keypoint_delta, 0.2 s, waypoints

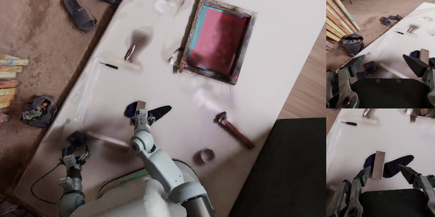R -103 1185 49, -6 90 43, 100 6 1, 80. L -421 1088 -102, -18 59 79, 97 0 22, 101. Camera 1321, 0 100 7, 100 0 0

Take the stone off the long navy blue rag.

R494507503502505495511503488
